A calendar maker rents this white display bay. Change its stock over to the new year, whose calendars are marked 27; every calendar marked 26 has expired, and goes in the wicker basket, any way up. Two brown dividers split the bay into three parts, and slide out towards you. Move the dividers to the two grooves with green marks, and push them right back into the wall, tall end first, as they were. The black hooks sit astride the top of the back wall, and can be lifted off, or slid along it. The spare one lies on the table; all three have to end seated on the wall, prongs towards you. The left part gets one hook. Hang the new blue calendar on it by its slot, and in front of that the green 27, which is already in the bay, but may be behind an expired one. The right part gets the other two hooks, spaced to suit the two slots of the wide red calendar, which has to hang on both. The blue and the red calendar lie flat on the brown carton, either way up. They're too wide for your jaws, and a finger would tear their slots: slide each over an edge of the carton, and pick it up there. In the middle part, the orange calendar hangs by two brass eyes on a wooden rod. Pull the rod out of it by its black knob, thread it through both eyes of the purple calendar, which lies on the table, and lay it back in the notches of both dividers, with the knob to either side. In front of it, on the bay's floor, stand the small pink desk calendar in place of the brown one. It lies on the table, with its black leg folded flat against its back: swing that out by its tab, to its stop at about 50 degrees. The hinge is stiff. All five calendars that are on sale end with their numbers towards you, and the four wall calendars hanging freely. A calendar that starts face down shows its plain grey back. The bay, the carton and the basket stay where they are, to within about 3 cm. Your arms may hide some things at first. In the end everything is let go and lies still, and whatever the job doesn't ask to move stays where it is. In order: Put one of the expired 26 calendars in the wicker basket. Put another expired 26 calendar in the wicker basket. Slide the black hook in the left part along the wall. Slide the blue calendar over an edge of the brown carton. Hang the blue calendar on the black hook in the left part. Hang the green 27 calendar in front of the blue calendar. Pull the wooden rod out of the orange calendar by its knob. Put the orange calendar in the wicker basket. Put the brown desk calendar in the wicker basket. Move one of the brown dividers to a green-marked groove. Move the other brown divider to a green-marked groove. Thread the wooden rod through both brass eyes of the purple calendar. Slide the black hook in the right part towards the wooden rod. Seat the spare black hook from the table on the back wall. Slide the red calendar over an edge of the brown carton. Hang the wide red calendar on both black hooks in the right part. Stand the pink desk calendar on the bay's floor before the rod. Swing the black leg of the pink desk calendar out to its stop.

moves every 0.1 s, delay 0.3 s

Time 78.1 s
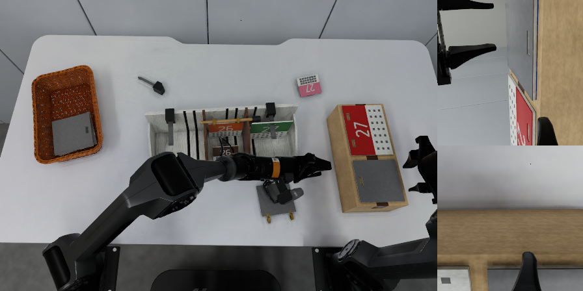C568 R623692303499600499500499400053 L572696311598520502480598499045

R499505501
R498504501
R496503501
R493504500
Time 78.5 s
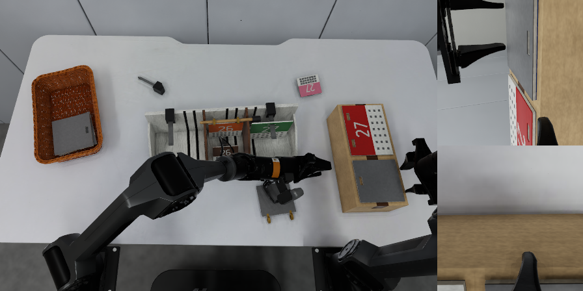C568 R623694303500600499500499400053 L572696311598520502480598499045

R491504500
R489504500
R487503501
R485502501
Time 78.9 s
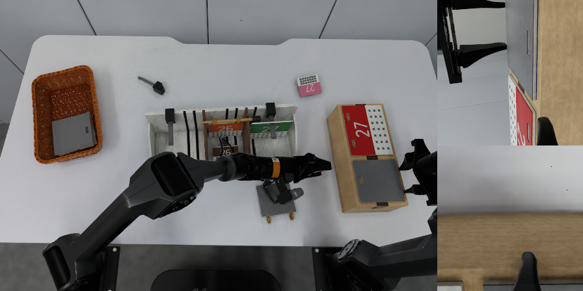C568 R622695303499600499499499400053 L572696311598520502480598499045

R483502500
R481502499
R480502499
R480502498
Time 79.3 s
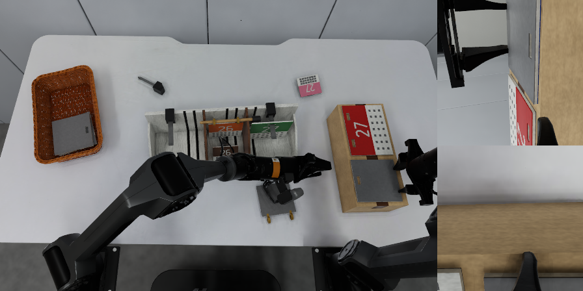C568 R618695303500600500499500400053 L572696311598520502480598499045

R480502498
R481502497
R487502497
R490502497
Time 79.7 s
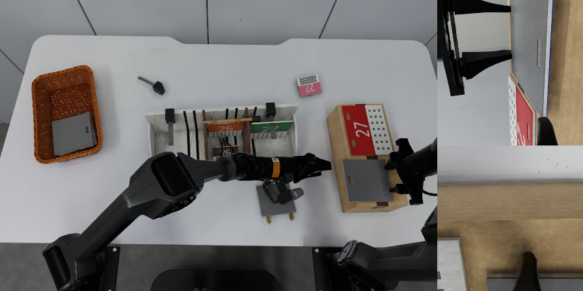C568 R612695304500600500498500400053 L572696311598520502480598499045

R491502497
R493502497
R495502497
R497502497
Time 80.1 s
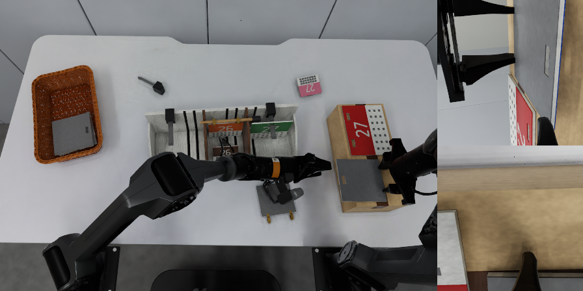C568 R609695304500600500498500400053 L572696311598520502480598499045

R497502497
R499501497
R500500497
R503499497
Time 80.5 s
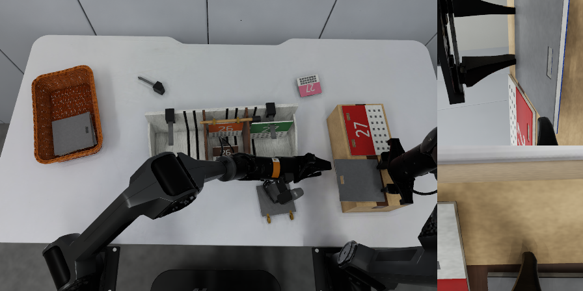C568 R608695304500600500498500400053 L572696311598520502480598499045

R506498498
R507497499
R508496499
R508496500
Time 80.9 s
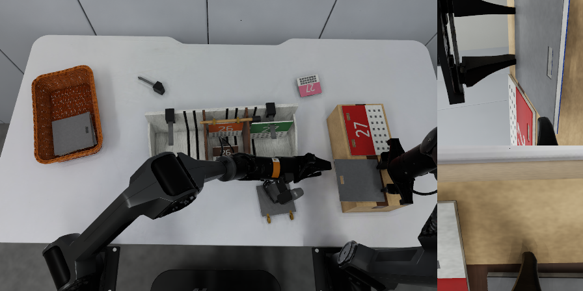C568 R608695304500600500498500400053 L572696311598520502480598499045

R506497500
R505498500
R504498500
R503498500
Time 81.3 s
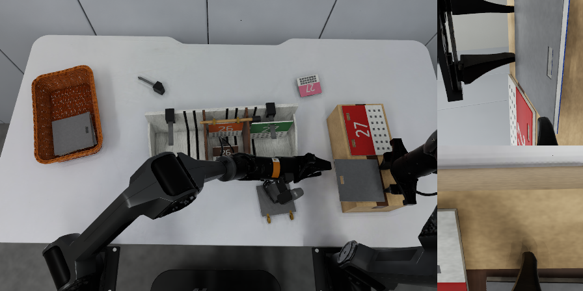C568 R610695304500600500499500400053 L572696311598520502480598499045

R503499500
R503499500
R503499500
hold
hold
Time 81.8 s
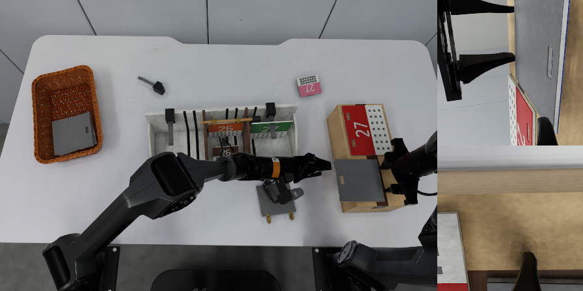C568 R610694304500600501499501400053 L572696311598520502480598499045

hold
hold
R501496500 L501500500
R502492500 L503499500
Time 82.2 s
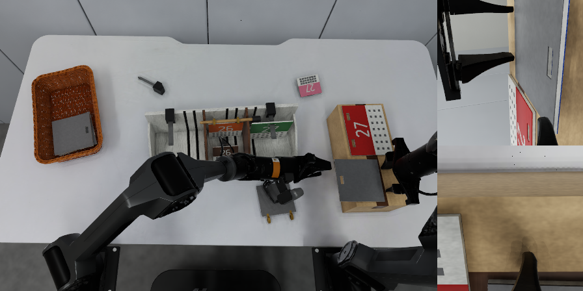C568 R611694304501600500500500400053 L572696311598520502480598499045

R505484500 L506499500500502500500
R508476500 L508499500
R507476500 L509500499500503501500
R505480500 L509502499500503502500
R502488500 L510503499500502502500
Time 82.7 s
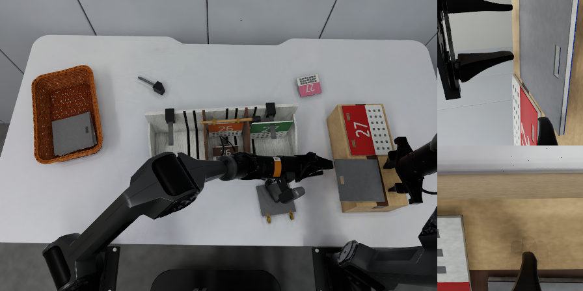C568 R612691304500600499500499400053 L574694312598519501481598499045

R501493500 L511504500
R500495501 L513504499
R500496501 L514504497
R500496501 L514505496500501503500
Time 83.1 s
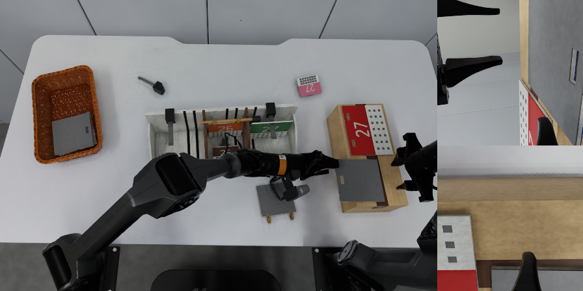C568 R614687303500600499500499400053 L577693312598518499482598499045

R500496501 L514505497500501503500
R500497501 L512505497
L509504497
L505504497
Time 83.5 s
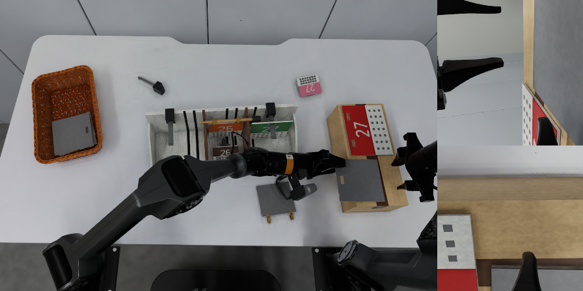C568 R614686304500600499500499400053 L582694312598518498482598499045

L503504497
L501503498501500502495
L501501498501500502495
L501497498501500502483
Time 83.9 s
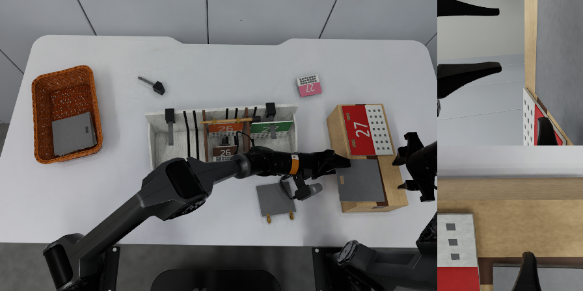C568 R614686304501600500500500400053 L584694312598519498481598498045

L501494498501500502485
L502493498501500502494
L502490498501500501489
L502488497501500501489
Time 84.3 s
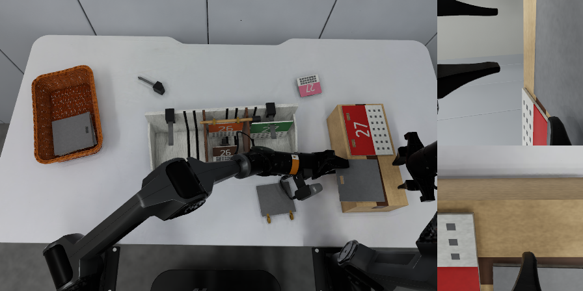C568 R614686304501600500500500400053 L584694312598519498481598498027

L502488498501500501495
L502489497
L501491497
L501493497
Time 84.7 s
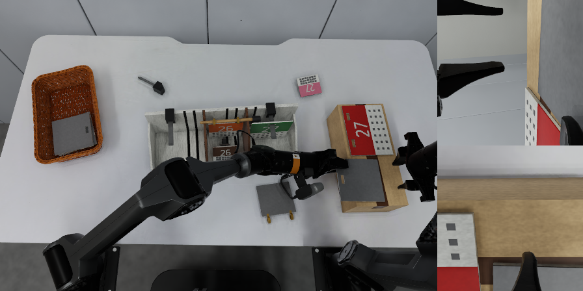C568 R614686304501600500500500400053 L584692312598519498481598498016

L501495498
L501497498502500501483
L501498498502500501483
L501498498
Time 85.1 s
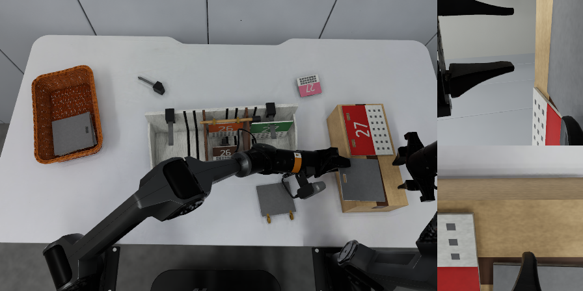C568 R614686304501600500500500400053 L584690312598519498481598498016

L501499498
L501499498
hold
hold
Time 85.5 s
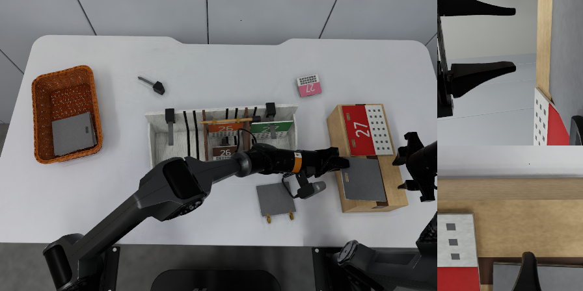C568 R614686304501600500500500400053 L584689312598519498481598498004

hold
hold
hold
R498500502500495501500 L496495500
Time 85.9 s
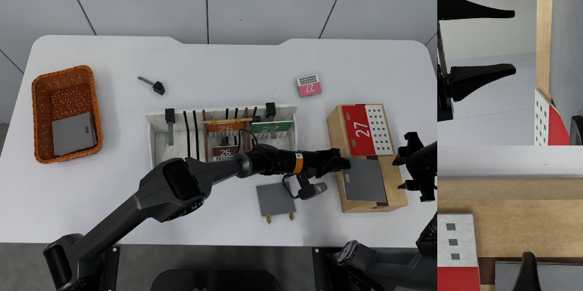C568 R614686304501600500500500400053 L585689311598520498480598500004

R495499504500491501500 L492490500
R491499509501484502495 L485480499499500501496
R487499512501480502495 L480473499498499501496
R486499513501479502495 L473474493495496504496
R487499511501480502500 L468479488492493506496
R488500510500482502500 L467486488491491508496
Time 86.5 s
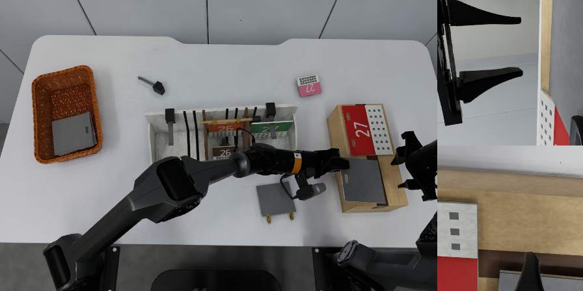C568 R612685305500600501514501401049 L581684310598522498478598500004

R488501509500483502500 L466491485490490508496
R489501509500483502500 L465495483490490509496
R489502509500483502500 L462497483490490509496
R491502506500488502500 L473499489493492507496
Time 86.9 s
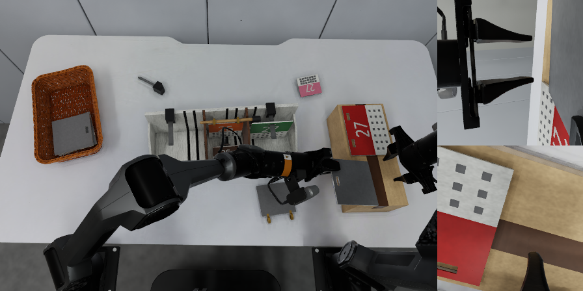C568 R609684308498600502534503406046 L570677305595530503471595492004

R491503506500488502500 L471501492493492507496
R490502507500487502500 L466503492492490508496
R489502509500484502500 L460505490491489509496
R491502507499488502500 L472504493492491506496
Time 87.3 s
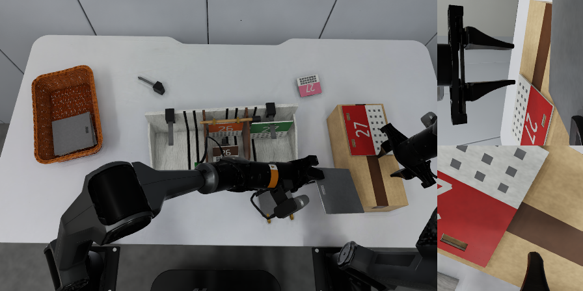C568 R606684310497600503548504412046 L559675300592539509463591484004

R491502507499488502495 L471506495493491507496
R490502507500486502495 L466507496492489508496
R488502508500484502500 L459509495491488510496
R487502509500482502500 L457511497491486510496
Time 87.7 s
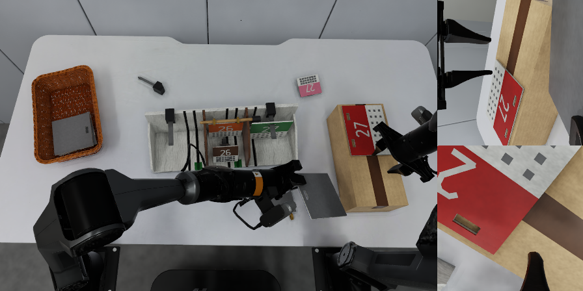C568 R604683313495600503560505420044 L548675297587547514457587475004

R487502509501482502500 L456512498491485511496
R488502508501483501500 L461512500491486510496
R487502509501482501500 L460513501491486510496
R486501510501481502500 L458513502491485511496
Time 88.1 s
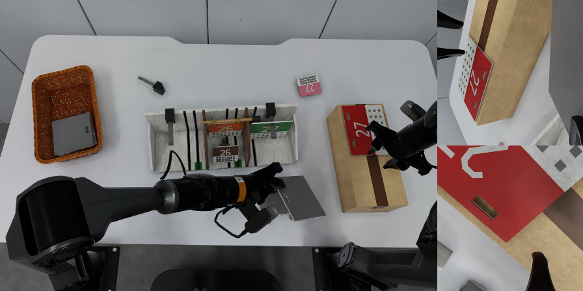C568 R600683315494600503573507433042 L534677296578558522452579462004

R488502509500484502500 L465512503492487509496
R487502509500482502495 L463512505491485510496
R486502509501480502495 L460512506490483510496
R488502508501484501500 L467510506492485508496
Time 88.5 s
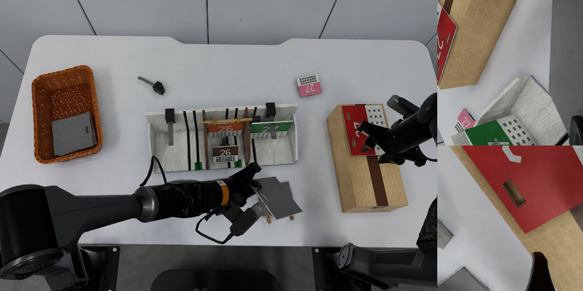C568 R597683318492600504585509448042 L522680296568569527448570451004

R487501508501482501500 L466510506491484509496
R485501510501480502500 L463510507490483511496
R483501511502476502500 L458510508488480512496
R482501511502475502500 L456509507487479513496
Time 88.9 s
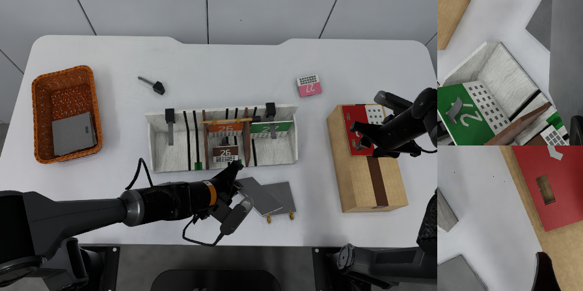C568 R593682320491599504593510465038 L512682297556577531450562439004

R481501511502475502495 L458507507487479513496
R481501511502475502495 L461504507487479512496
R481501511502475502500 L464500508487479510496
R481501511502475502500 L466499507487478509496
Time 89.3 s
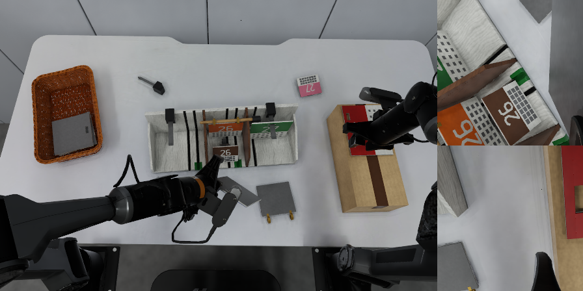C568 R589682324488599504599512492035 L498684299537587531456546423004

R481501511503475502500 L466498507487478509496
R480501510503474502500 L466498508487478509496
R480501510503474502495 L465499510487477508496
R480501510503475501495 L463501512487477508496
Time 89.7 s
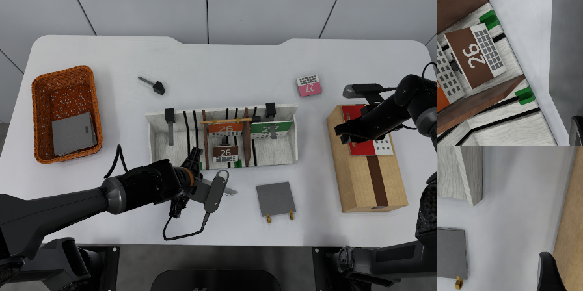C568 R583681327486599504597513520033 L486684302519595526470531410004

R481501510503476501500 L462505515488478507496
R481501510503477501500 L462509517489479506496
R486502507502483502500 L472509512492485504496
R485502507502482502500 L481507518494491503496
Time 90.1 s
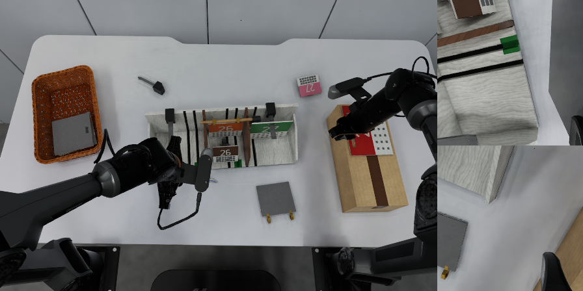C568 R578680330484599505588512547029 L474683307506598517490518402004

R483502508502479502500 L486506525496494502496
R480501509503476501495 L490506527496496501496
R479501509503475501495 L492505524497498500496
R479501509504475501500 L495505516497499500496
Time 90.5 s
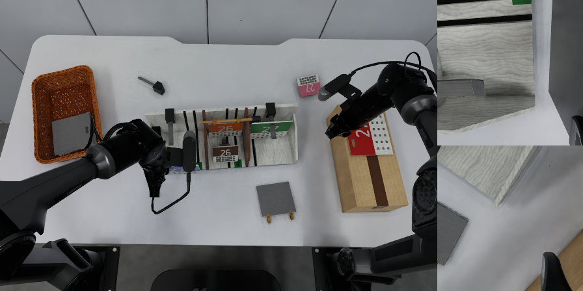C568 R574680333482598504576511565029 L466685313500599512503512401004

R479502509504475502500 L496504510
R479502509504475502500 L498504505
R478502509504475502500 L499504502
R478501509504475501500 L499504501
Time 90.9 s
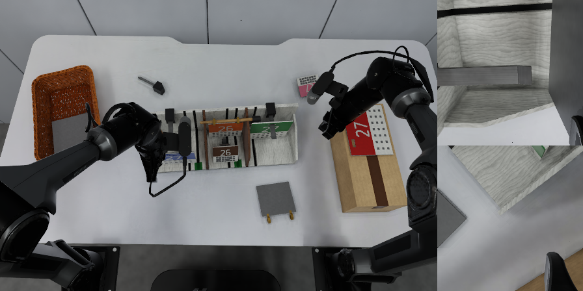C568 R568679336480598504555507583025 L464686319500599511503511401004

R478501509504475501500 L499504501
R478502508504475502500 L500503501
R478502508504475502500 L500503501
R479503507504477502500 L500503500
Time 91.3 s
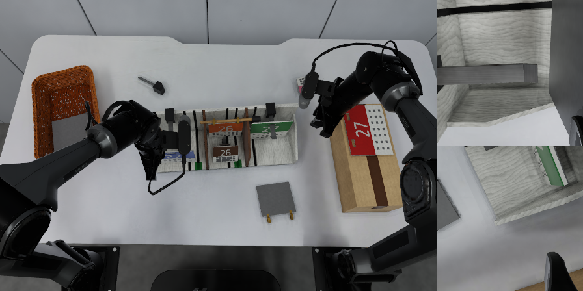C568 R562679340478597504529502596025 L464686320500599511503511401004

R481504506503481501500
R484505504503485501500
R488508503501491501500
R491510502500495501500
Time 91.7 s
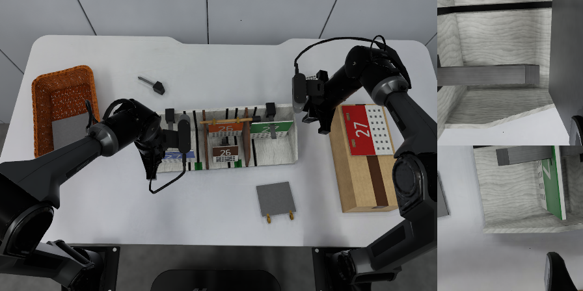C568 R556678342476597504504497600025 L464686320499600509504509401004

R492511503
R493512503
R493513503
R494511502
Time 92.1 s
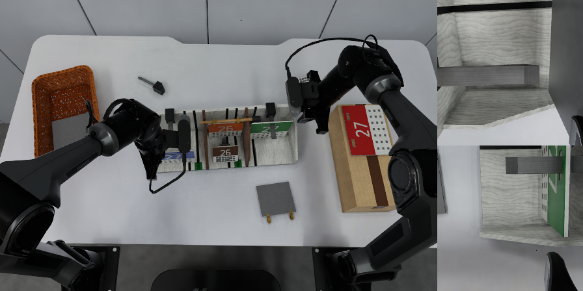C568 R554680342475597502496497600025 L464687320499600509504509401004

R495509500
R495507499
R496507499
R496507499
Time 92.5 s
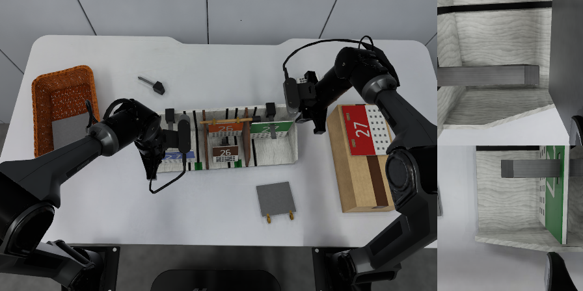C568 R553681343475597503496496600025 L464687320499600509504509401004

R496507500
R497505500
R498503500
hold
hold
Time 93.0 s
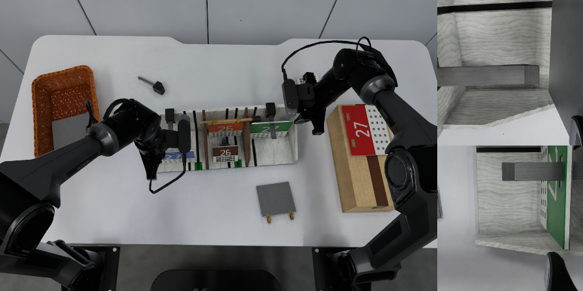C568 R553683343475597502496497600025 L464687320499600509504509401004

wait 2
L500504502497499500496
L499508504495499500496
L499507503496499500496
L499506503496500500496
L499505504497500500496
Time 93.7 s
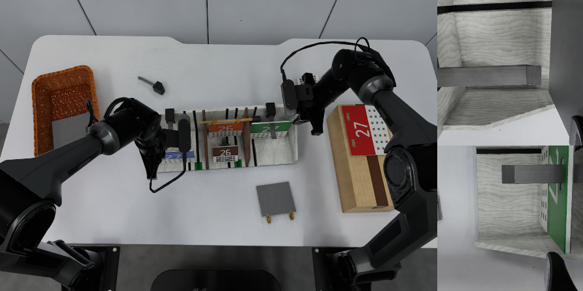C568 R552683343475597502496497600025 L463688321499600507505507400004

L498505505497500500496
L498505505
L498504505
L498503504498500500496
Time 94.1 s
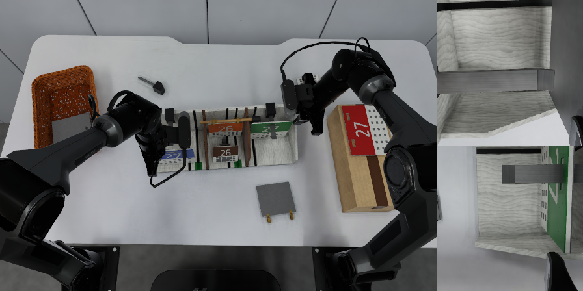C568 R552683343475597502496497600025 L463690322499600503506503400004

L499502503
hold
hold
hold
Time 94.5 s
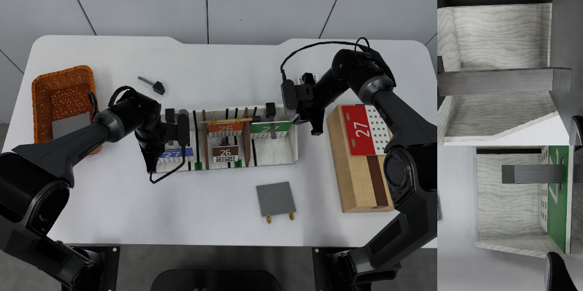C568 R552683343475597502496497600025 L462691324499600501506501400004

hold
L500500500
L500500501
L500500503
L500499504
L500499505
L500500505
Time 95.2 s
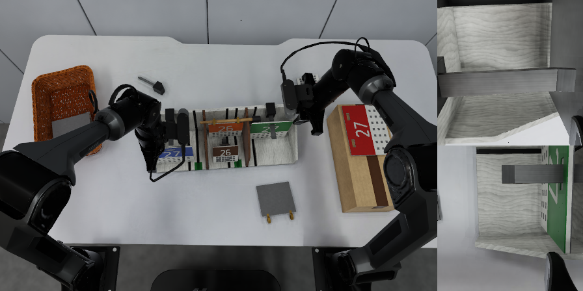C568 R552683343475597502496497600025 L462691324499600501506501400004

L500500505
L499500505
L499501506
L499502507
